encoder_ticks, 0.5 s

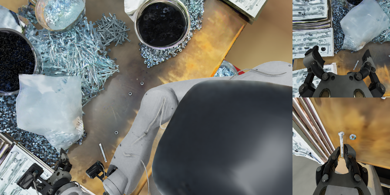R joints -17 -115 -34 -60 103 35 -23, 241 260 36, 10 37 -93, -26 -89 -38, 11. L joints 88 -84 -94 -126 78 -7 -64, 462 255 256, 81 -9 -58, -12 -99 -1, 121. Camera 202 30 1071, 11 -18 -98, -86 -51 0
1854,743,1666,1368,3225,2448,1787,11,3051,1089,976,615,2940,1974,1320,121

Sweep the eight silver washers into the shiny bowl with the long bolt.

1816,740,1698,1398,3164,2473,1795,5,3051,1089,976,615,2940,1974,1320,121
